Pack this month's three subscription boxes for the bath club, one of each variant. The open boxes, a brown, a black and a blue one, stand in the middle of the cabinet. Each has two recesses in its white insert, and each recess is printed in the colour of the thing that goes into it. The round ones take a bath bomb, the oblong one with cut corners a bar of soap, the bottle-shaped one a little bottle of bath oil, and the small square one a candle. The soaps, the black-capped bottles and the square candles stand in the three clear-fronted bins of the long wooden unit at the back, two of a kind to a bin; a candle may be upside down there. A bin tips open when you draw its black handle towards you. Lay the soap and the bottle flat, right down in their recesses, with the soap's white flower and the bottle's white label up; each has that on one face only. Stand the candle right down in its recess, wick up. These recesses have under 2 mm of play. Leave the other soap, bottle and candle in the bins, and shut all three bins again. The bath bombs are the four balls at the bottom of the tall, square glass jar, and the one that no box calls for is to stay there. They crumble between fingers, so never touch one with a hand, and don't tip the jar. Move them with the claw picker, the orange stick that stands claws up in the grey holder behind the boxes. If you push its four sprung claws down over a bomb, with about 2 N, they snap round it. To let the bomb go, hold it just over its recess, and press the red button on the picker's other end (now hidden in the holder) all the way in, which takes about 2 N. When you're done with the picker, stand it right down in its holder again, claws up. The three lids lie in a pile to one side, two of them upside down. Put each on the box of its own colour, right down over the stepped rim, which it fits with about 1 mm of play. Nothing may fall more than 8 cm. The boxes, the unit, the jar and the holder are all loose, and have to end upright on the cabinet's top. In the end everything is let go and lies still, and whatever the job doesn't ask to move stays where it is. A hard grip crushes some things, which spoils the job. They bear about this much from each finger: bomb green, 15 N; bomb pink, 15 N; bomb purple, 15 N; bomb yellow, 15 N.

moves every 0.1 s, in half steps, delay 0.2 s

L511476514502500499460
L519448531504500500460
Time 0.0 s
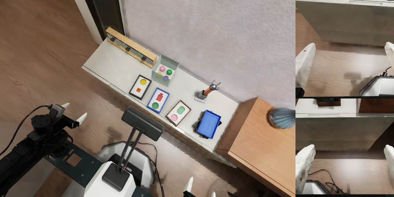C575 R560683202544557570584502446101 L413683285538559571588499453101

L535414558505500501460
L546396575507502500460
L553398594505500501460
L557404601505502501467
L561418611504502502482
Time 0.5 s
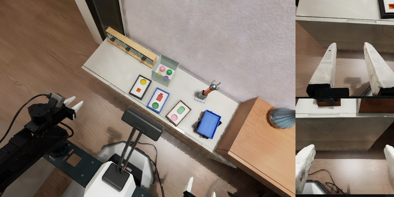C575 R560683202544557570584502446101 L421668295540557571587500451032

L560426618504502502495
L560446625502502503500
L555460633502502503500
L550482640500502504500
L546494645500500507500
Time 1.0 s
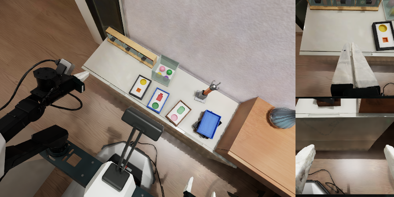C575 R560683202544557570584502446101 L436650321543556570585501447004

L541518644497500507500
L536534644496500505500
L524554640496500505500
L518566637496502505500
L505582628494500506500
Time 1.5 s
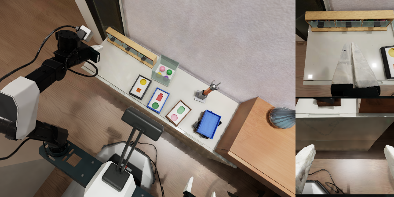C575 R560683202544557570584502446101 L447653353543559568583502445004

L498592623494500506500
L488606611491500505500
L481612603491498505500
L474618591491498505500
L467622581491498505500
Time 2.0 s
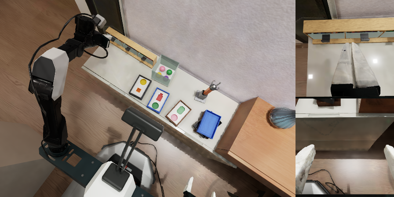C575 R560683202544557570584502446101 L450674380543565563582501443004

L466600560493498504500
L470578544495498503500
L477550531
L480532524501500502500
L484516517
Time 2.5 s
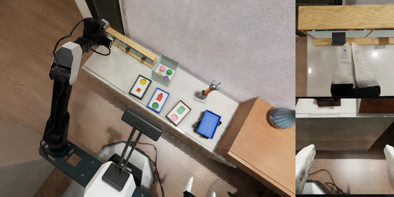C575 R560683202544557570584502446101 L445699394541571557582498443004

L488502512
L492496510
L494494509
L493494507
L491496505
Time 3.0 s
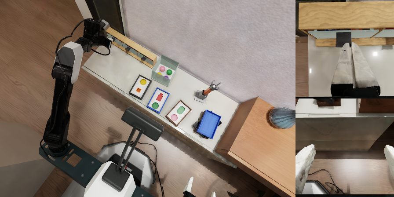C575 R560683202544557570584502446101 L444701396541571557582498443004

L494496506
L498498504
hold
hold
hold
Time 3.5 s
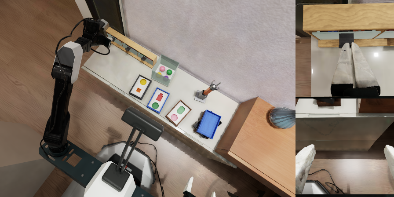C575 R560683202544557570584502446101 L443701396541571558582499443004

L505512511498498501500
L508524521
L499528510498496501500
L489526493
L483524475
L479528466
L482530467
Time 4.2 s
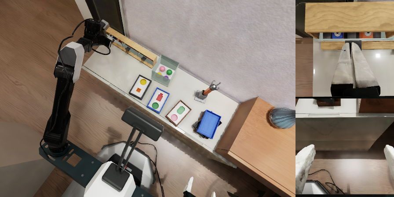C575 R560683202544557570584502446101 L442705399539571559583500444004

L484534470
L489530478
L491526485
L491498482
L490474476
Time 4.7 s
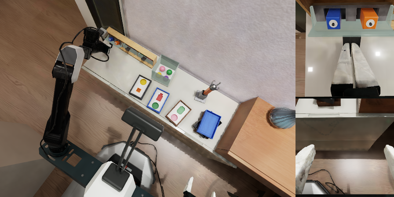C575 R560683202544557570584502446101 L439712393539571558583500444004

L508460479493500504530
L530454488491500508530
L541462506494500506518
L543478509495502503500
L529494508
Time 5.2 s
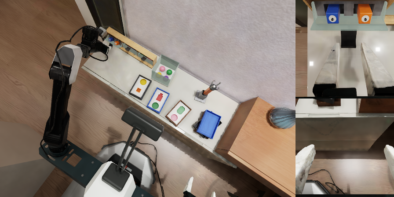C575 R560683202544557570584502446101 L439707390536575556584501445032

L521502504495500503500
L512504500
L507500500
hold
hold
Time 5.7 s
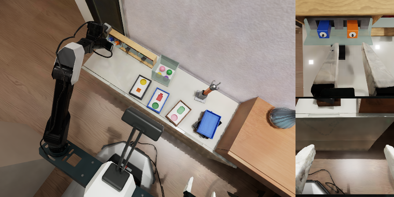C575 R560683202544557570584502446101 L444704391535577554583501445033

hold
hold
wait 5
L509510506502500499500
L517522513503500498500
L519532516
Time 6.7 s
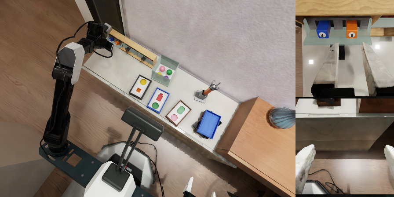C575 R560683202544557570584502446101 L445705391535577554583501445033

L516534518
L510526517
L508518514
L504508507499498498475
L502502503499498498475
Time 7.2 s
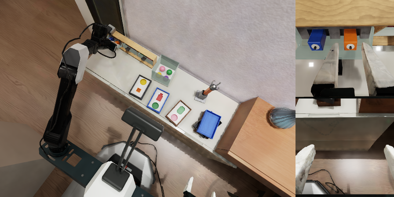C575 R560683202544557570584502446101 L448711395535576555583502444033

L500498500500500500486
L500498500500500500492
L500500500499500498492
L500500500500500500492
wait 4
L492484491
L486470481
L477450467
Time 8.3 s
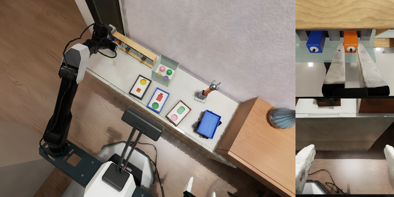C575 R560683202544557570584502446101 L448712396535576554583501445017

L474434462
L496438437488478496490
L524452413476456491490
L561474388463442490490
L579488377457434487490
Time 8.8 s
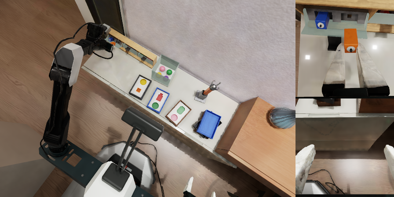C575 R560683202544557570584502446101 L445702385530579553589496456017

L586498372454432486490
L586502375454432486490
L586500380455434488490
L582500382455436488490
L583508379453434489490
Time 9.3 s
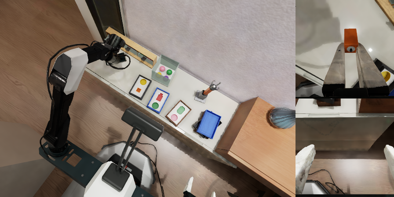C575 R560683202544557570584502446101 L461700356511594532595481525017

L580506378452434487490
L579506384457438487490
L572506388458440488490
L547524424473462493490
L524542459486484497490
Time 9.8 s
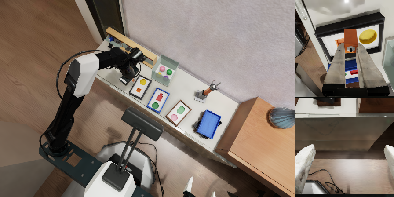C575 R560683202544557570584502446101 L480701327512599499558494581017

L505538485495494499490
L498526497
L497516502
L499514503
L498510501
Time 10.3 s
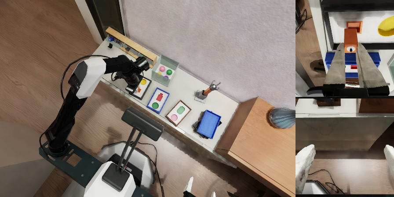C575 R560683202544557570584502446101 L485707319515598491547501588017

L498506501
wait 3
L505502504503498501490
L510504505505496501490
L508508505
L501510502
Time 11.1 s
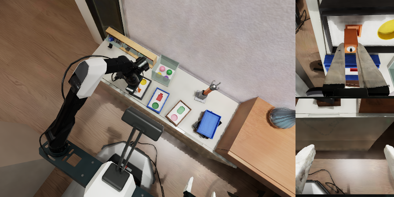C575 R560683202544557570584502446101 L485709319515599492547501588017

L500510500
L499510498498498501490
L500514500
L500518500
L502524499
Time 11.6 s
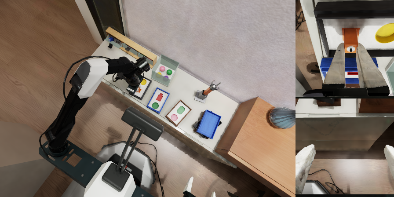C575 R560683202544557570584502446101 L485711320515599493546499589017

L502530496
L503522498
L504514500500500500490
L503516498
L503516498
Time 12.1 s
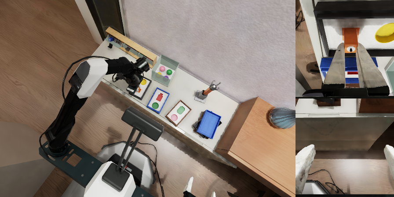C575 R560683202544557570584502446101 L485711320516599494545499589017

L503516498
L503516498
L503516498
L503516498
L503516498
L503516498
L503516498
L503516498
L503516498
L502516499
L503516498
L504510495
L506502494497502499490
L507498496
L506494494
L501496497
L497502499
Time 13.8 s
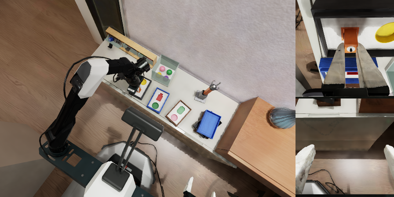C575 R560683202544557570584502446101 L486712320516599493546499589017

L496506500
L496508500
L496508500
L498508501
L497504502
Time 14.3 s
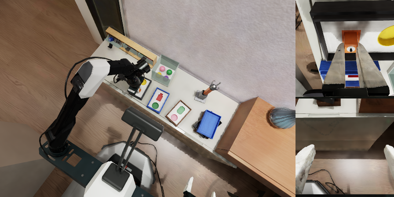C575 R560683202544557570584502446101 L486714319516598493546499589017

L498504501
L498504501
L498504501
L498504501
L498504501
L498504501
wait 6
L498502501500498500514
L497502499500498500511
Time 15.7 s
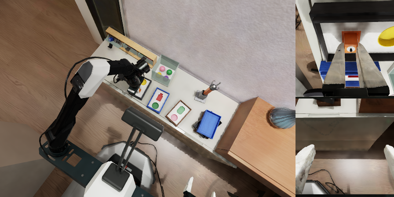C575 R560683202544557570584502446101 L486714319516598492546499589017

L497502499499500503508
L500492500
L503490501
L500492500
L501474502
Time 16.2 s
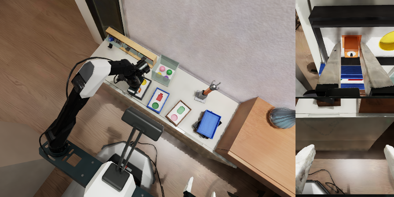C575 R560683202544557570584502446101 L486716319515598492546500589027

L505456504502500499500
L507430507
L503414505
L476432538519520500508
L449456571535540507508
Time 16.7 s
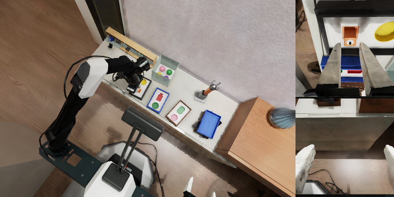C575 R560683202544557570584502446101 L485708320514599492546501589027

L427486596548552513505
L417506609553558514500
L410514609553560514500
L407514606553558514500
L407514606554558516500
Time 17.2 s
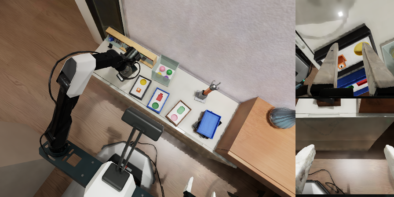C575 R560683202544557570584502446101 L473702340511597522581478555035

L407514606554560516500
L404520608553560514500
L402524609553558514500
L405522605552556515500
L407530597547552516500
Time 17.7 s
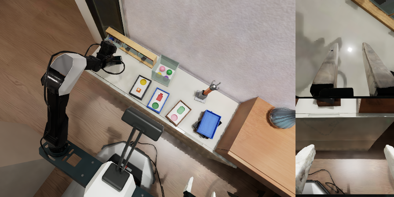C575 R560683202544557570584502446101 L454704367526578557596477487035

L426522575535538511500
L444516558526526508500
L469506538518518506500
L482502528514512503500
L492502514505506501500
